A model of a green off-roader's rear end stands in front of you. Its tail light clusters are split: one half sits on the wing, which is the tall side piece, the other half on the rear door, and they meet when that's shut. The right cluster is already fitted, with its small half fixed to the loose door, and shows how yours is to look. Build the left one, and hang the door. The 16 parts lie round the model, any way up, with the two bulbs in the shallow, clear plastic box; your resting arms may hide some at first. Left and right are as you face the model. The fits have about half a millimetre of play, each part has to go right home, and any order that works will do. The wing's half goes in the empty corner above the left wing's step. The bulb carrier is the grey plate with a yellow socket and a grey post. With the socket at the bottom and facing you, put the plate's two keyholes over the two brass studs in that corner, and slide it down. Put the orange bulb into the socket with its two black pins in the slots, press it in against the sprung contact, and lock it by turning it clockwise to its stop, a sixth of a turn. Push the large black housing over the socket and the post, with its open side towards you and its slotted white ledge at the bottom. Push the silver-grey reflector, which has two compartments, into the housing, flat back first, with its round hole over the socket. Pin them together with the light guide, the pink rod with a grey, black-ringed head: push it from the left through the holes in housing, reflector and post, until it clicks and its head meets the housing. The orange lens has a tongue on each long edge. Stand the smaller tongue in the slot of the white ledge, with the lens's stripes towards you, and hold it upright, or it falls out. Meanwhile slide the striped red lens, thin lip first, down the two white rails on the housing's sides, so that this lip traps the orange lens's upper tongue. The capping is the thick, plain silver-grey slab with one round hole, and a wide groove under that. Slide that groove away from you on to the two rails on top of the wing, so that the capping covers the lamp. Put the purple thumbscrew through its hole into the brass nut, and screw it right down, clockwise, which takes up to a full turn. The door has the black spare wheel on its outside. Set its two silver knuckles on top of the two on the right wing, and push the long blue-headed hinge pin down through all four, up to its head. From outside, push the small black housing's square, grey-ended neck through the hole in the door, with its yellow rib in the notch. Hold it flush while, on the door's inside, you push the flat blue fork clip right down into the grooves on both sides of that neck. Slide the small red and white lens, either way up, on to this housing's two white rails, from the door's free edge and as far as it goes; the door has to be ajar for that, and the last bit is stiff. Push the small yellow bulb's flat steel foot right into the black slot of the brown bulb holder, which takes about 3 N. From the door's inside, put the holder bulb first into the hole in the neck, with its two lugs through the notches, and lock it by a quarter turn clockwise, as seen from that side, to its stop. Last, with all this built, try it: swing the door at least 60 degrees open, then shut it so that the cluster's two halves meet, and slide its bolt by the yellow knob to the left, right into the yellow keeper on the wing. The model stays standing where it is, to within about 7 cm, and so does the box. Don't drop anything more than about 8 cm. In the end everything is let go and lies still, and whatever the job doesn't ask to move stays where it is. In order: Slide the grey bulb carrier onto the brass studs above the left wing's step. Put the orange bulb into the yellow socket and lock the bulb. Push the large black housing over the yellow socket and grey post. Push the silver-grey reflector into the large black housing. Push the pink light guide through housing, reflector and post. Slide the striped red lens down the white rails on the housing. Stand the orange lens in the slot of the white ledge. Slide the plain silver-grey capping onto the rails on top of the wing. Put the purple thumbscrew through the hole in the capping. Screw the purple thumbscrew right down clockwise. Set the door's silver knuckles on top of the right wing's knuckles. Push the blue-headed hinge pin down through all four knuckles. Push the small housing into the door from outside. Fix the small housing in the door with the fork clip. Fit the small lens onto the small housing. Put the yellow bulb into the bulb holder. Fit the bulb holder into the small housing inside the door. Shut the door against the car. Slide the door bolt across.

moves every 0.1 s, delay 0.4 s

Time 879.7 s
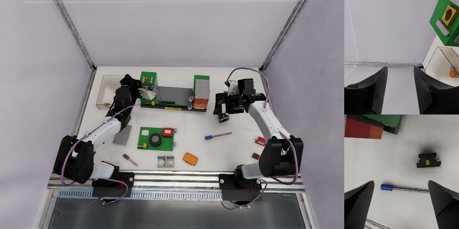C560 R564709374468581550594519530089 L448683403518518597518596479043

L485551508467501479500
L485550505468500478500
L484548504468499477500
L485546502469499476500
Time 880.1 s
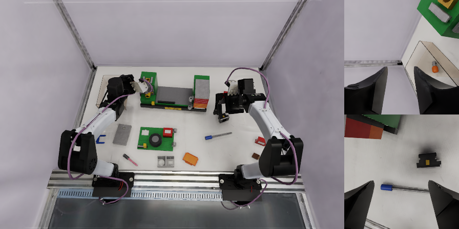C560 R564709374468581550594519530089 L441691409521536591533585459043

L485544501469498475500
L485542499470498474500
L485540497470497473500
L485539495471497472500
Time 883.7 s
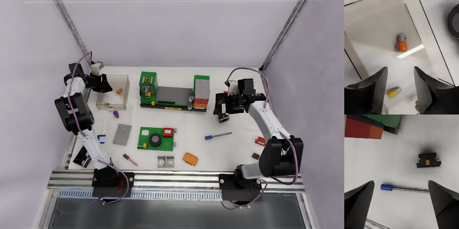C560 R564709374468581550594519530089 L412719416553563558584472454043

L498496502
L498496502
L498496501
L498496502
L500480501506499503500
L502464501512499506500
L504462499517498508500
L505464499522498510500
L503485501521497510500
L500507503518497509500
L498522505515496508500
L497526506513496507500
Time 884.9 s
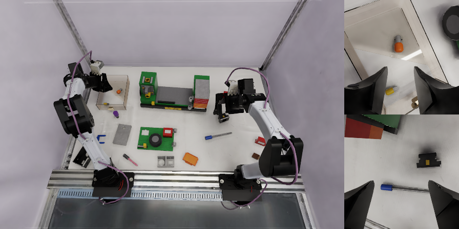C560 R564709374468581550594519530089 L414712414550558564585480451043

L496512508512496506500
L495501512512497506500
L495497514511497505500
L497502511509497505500
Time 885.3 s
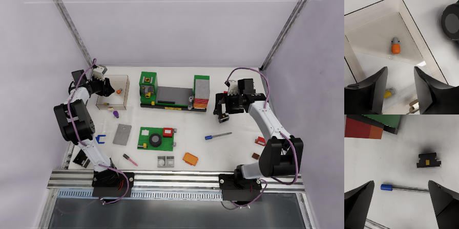C560 R564709374468581550594519530089 L417720411547554570586488451043

L499509508506497504500
L500511509504498503500
L498511510503498503500
L497513510502497502500
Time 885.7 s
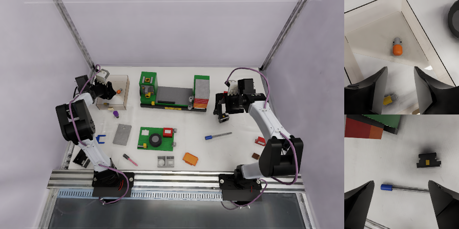C560 R564709374468581550594519530089 L417722413546550574587494450043

L497518509500497502500
L498520509499497501500
L498521508499497501500
L497518507499497501500
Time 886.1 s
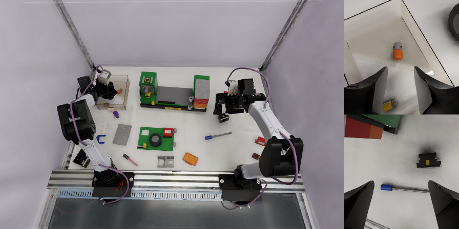C560 R564709374468581550594519530089 L418722415545547576587498450043

L496514506500497501500
L495511505500497501500
L495510504499497501500
L495512503499498501500
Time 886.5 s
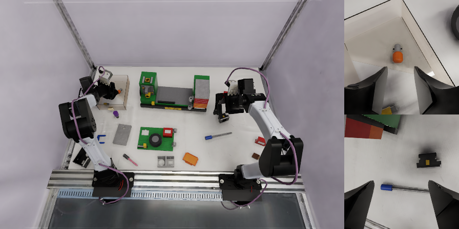C560 R564709374468581550594519530089 L419725416545547576587498450043

L495512503499498501500
L496511502
L496506502
L498501501
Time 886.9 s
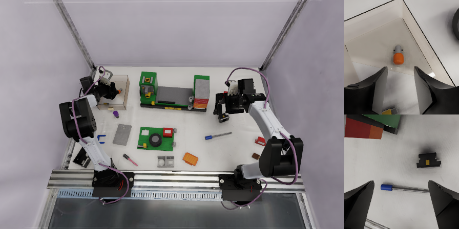C560 R564709374468581550594519530089 L419726417544546577587499451043

L499499501
hold
hold
hold
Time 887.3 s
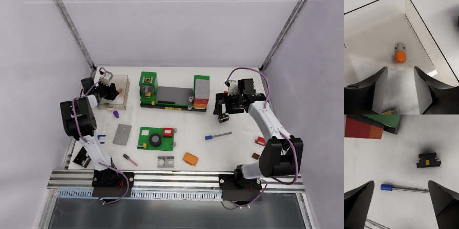C560 R564709374468581550594519530089 L418728418543547577588499452043

hold
L502508504
L504513508499499500500
L505517511
L506515512
L504508513
L501501514503499501500
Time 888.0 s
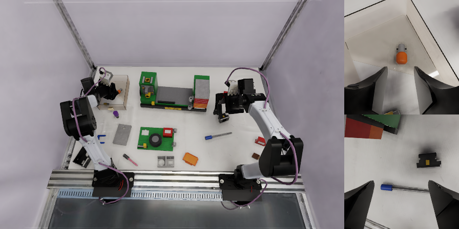C560 R564709374468581550594519530089 L418730418542547577588499452043

L500497515504499501500
L500497515504499501500
L501498514504500501500
L502499514503500501500
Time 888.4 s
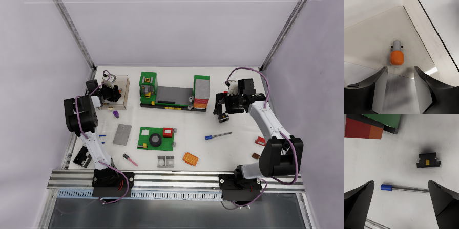C560 R564709374468581550594519530089 L420737419543550576588497453043

L501497512503500501500
L501496509
L500496507
L500496506
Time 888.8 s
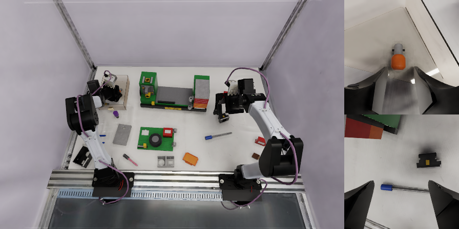C560 R564709374468581550594519530089 L421738421542549576588498453043

L500496506
L500496506
L500496505
L500496503
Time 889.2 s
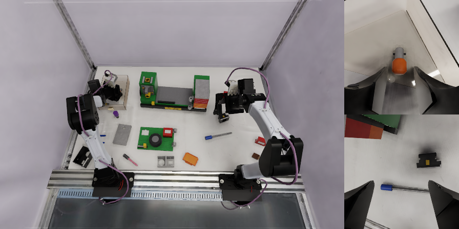C560 R564709374468581550594519530089 L421738422542548577588498453043

L500497502
hold
hold
L500500500500500500460
L500500499500500500460
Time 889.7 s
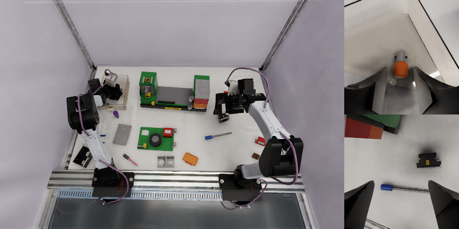C560 R564709374468581550594519530089 L421738424541548578588499453043

L500500499500500500468
L500500499500500500480
L500501499500500500480
L500500499500500500480
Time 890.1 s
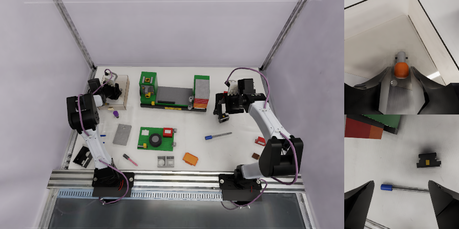C560 R564709374468581550594519530089 L421737424541547578588500453027

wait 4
L500491499
L500482499
L500465499
L500448500
L510435495501499501490
L519427490502498502490
L529439480502497503490
L535456473500497503490
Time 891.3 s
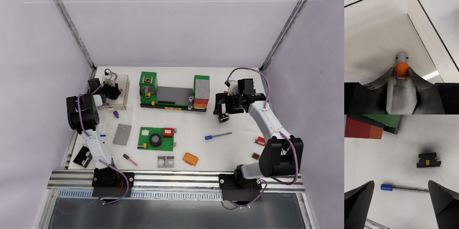C560 R564709374468581550594519530089 L421736423542549577588498453021

L528477471498496502490
L524491467496494502490
L522492466497493502490
L519490468498493502490
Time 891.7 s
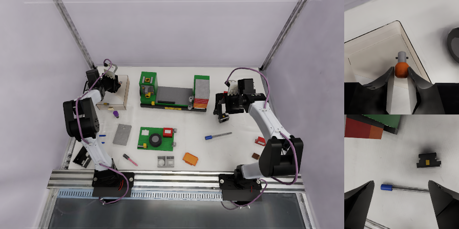C560 R564709374468581550594519530089 L429715422540545580588504453021

L521485468501493502490
L520483468503493502490
L514490471502493502490
L516489470503493501490
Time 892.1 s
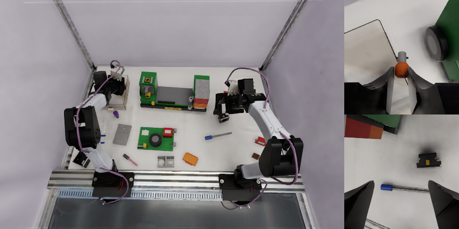C560 R564709374468581550594519530089 L438713412537550579590504456021

L515488471505491501490
L511491475504492501490
L513489474506492501490
L512488475507490500490
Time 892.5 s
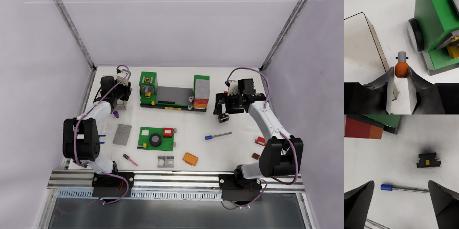C560 R564709374468581550594519530089 L446710403533550580591506459021

L516491469508489500490
L519490467509489499490
L518486472512487497490
L516486476513484495490
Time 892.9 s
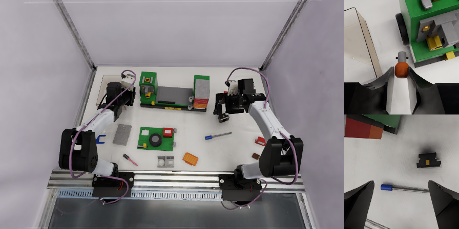C560 R564709374468581550594519530089 L452710394529548583593508463021

L517488477514483492490
L518490477515481490490
L510504484514483490490
L502516492512484491490
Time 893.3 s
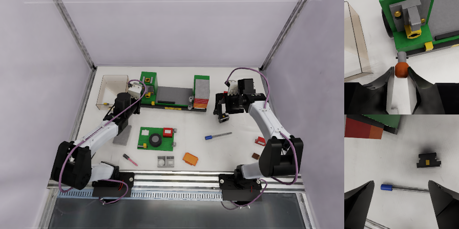C560 R564709374468581550594519530089 L462709383525542587594510468021

L492513501509487493490
L490512513507489495490
L493503521507493496490
L495499519506495496490
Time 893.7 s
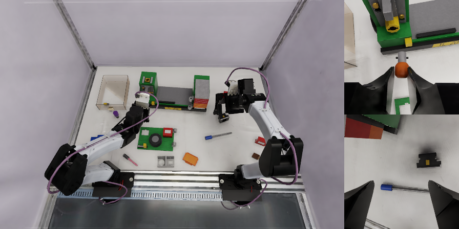C560 R564709374468581550594519530089 L472712375521532592597507476021

L495498520504496498490
L497491521505497498490
L500490523505498498490
L501490519504499498490
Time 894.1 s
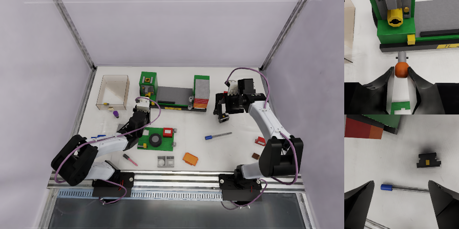C560 R564709374468581550594519530089 L470719378514530594598506483021

L502489516504500498490
L502489515504500499490
L501490516503500499490
L501492517
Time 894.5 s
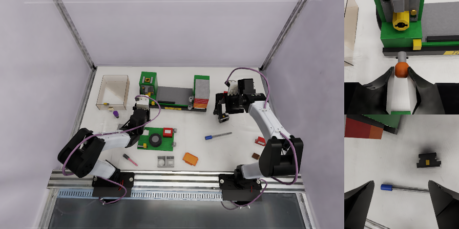C560 R564709374468581550594519530089 L469719382512529595599505486021

L500492516
L501492515
L501493512
L500492509
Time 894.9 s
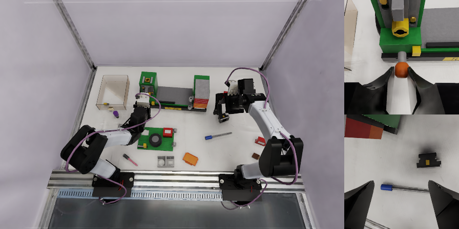C560 R564709374468581550594519530089 L470718385512528595599504486021

L499493507
L499493507
L499493506
L499493506
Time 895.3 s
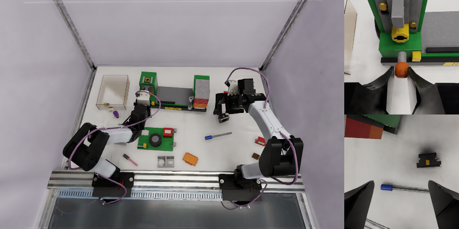C560 R564709374468581550594519530089 L470718388512528595599503486021

L499493506
L500495504
L500497502
hold
hold
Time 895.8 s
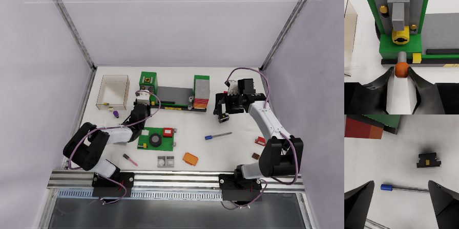C560 R564709374468581550594519530089 L470717389512527596599503487021

hold
L500501502
L499500505500500499490
L499500507501500498490
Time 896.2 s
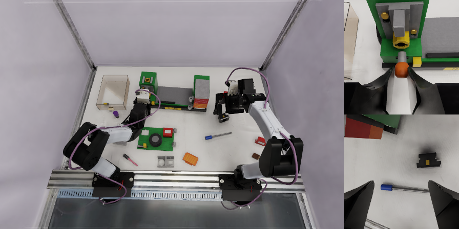C560 R564709374468581550594519530089 L470716390512526596599504486021

L499498509
L500498506
L502497504
L502497501
L501498501
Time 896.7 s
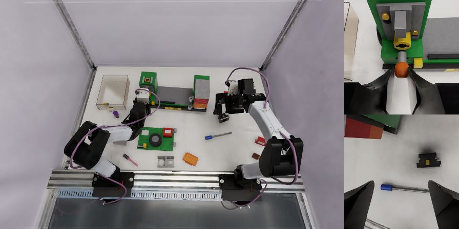C560 R564709374468581550594519530089 L470717391512526596599504487021

hold
hold
hold
hold
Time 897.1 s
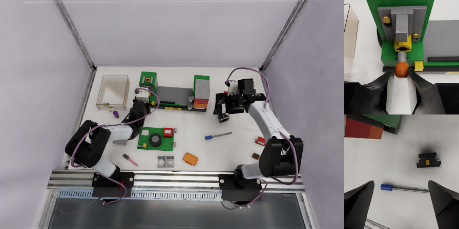C560 R564709374468581550594519530089 L470716392513525596599503486021

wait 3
L500500502
L501500503
L501500505
L501501505
L501501506
L501502506
L501501504
L500499504
L500498501
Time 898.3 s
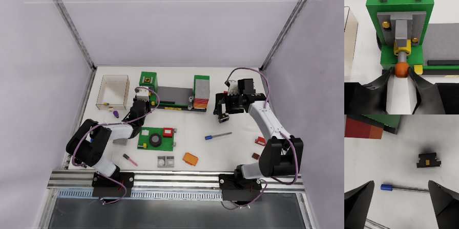C560 R564709374468581550594519530089 L470716394513525596599502486021

L500498501
hold
L500498500
hold
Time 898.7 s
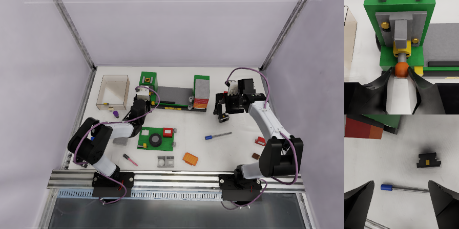C560 R564709374468581550594519530089 L470717395513526596599502486021

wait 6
L500498503
L501498505499500499490
L501498507
L501500508
L500504504
L500507502497500501490
L500507501
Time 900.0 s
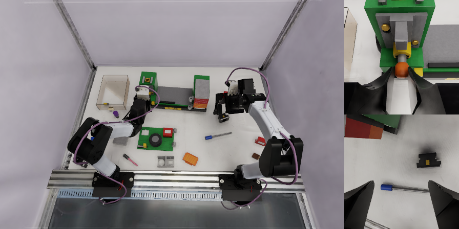C560 R564709374468581550594519530089 L470715396513524596599502486022

L500507501
L500507501
L500507501
L500507500
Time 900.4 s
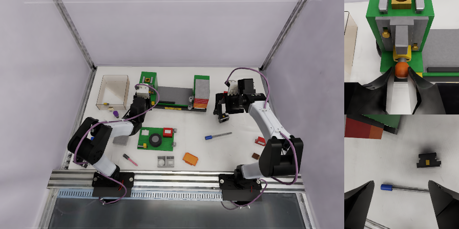C560 R564709374468581550594519530089 L470714397513524596599502486022

L500506500
L500506499
L500502499
hold
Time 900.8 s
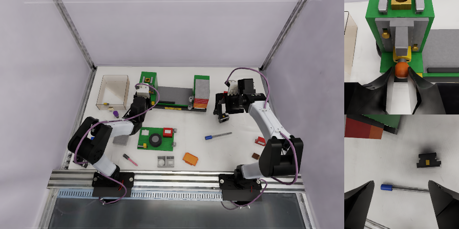C560 R564709374468581550594519530089 L470715397513525596599502486022

L500498499
L500498499
L500498499
L500498499
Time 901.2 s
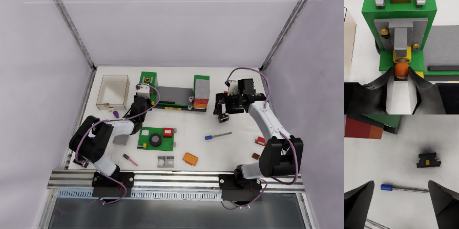C560 R564709374468581550594519530089 L470717397513527595599502486022

L500498499
L500498499
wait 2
L500497501
L500495503501500499490
L500493504
L500492506502500498490
L500490507503499498490
L500488509504499498490
L501487510504499498490
L501485511505499498490
L501486511505499498490
L501486511505499498490
L501486510505499498490
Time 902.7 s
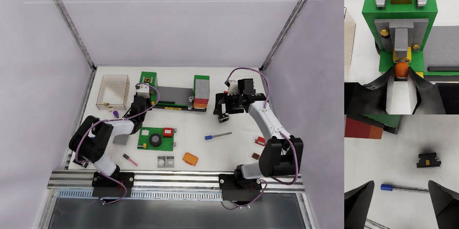C560 R564709374468581550594519530089 L470717398513528595599502486022

L501486510505499498490
L501487510505499498490
L501487510505499498490
L501488509505499498490
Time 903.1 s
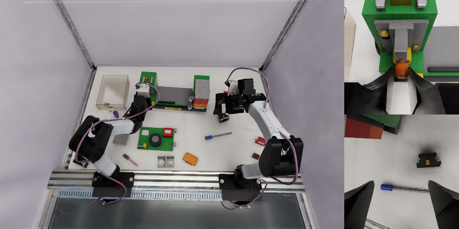C560 R564709374468581550594519530089 L470716398513528595599502486022

L501490507505500498490
L501490507504500498490
L501490507504500498490
L501490507504499498490
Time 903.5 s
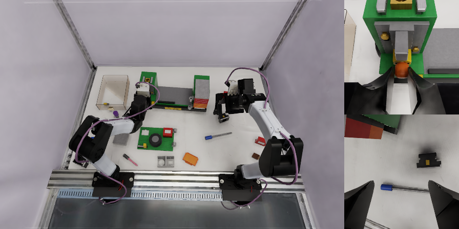C560 R564709374468581550594519530089 L471716398513527595599502487022

L501490507504499498490
L501490507505499498490
L501490507505500498490
L501490507504500498490
L501490507504500498490
L501490507504499498490
L503490507505499506490
L505490507506500513490
L506490507507499520490
L506490507507500524490
L506491506507500526490
L505491506507500527490
L508492506507501527490
L508492506507501527490
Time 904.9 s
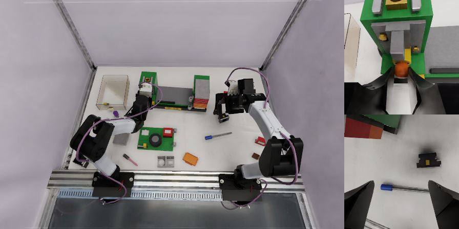C560 R564709374468581550594519530089 L470716399509527596598513487022

L509493506507501526490
L511493505506502526490
L511494505506503526490
L512494505505504526490
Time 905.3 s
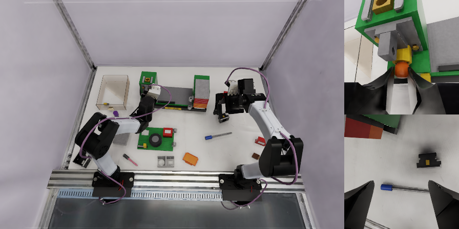C560 R564709374468581550594519530089 L470716399501526596592538488022

L513495505505504525490
L514496504505504525490
L514497504505505525490
L515497504504506526490
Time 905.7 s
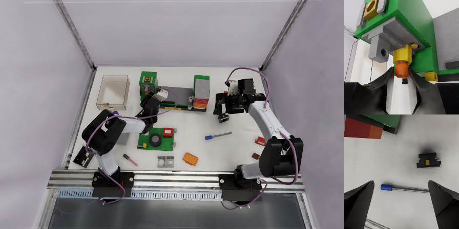C560 R564709374468581550594519530089 L469717399492523597576564491022

L515498505504506526490
L516499504503506526490
L516500504503507527490
L517501504502507527490
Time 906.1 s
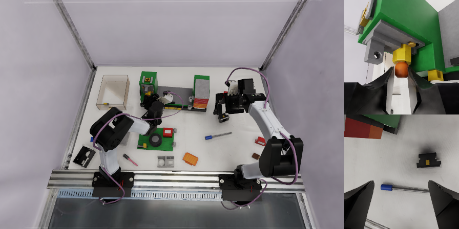C560 R564709374468581550594519530089 L468717399486517597558581494022

L516500504502508520490
L516500504500508516490
L515500504498509512490
L516500504498509510490
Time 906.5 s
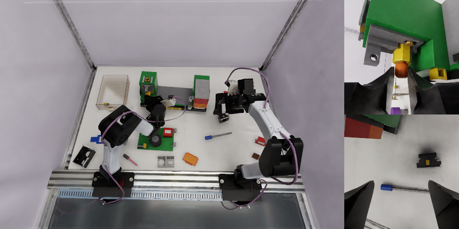C560 R564709374468581550594519530089 L467717399481511598539592497022

L515500504498509509490
L516500504498509508490
L515500504498508507490
L514500504498508506490
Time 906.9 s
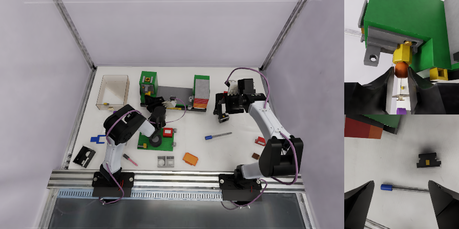C560 R564709374468581550594519530089 L467717400480508598532595499022

L514500504498508506490
L514500504498508506490
L514500504498508506490
L514500504498508506490
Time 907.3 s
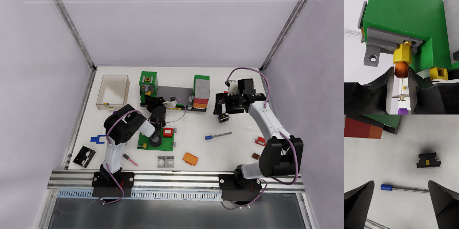C560 R564709374468581550594519530089 L467717400480508598530595498022

L514500504498508506490
L514500504498508506490
L514500504498508506490
L513500504498508505490
L514500504498508505490
L511500503499507504490
L509500501499505504490
L506500499499504502490
L504500497500503501490
L501500496500501500490
L499500494
L499500494
L499500494
L499500494
L499500494
L499500494
L499500494
L499500495
L499500495
L499500495
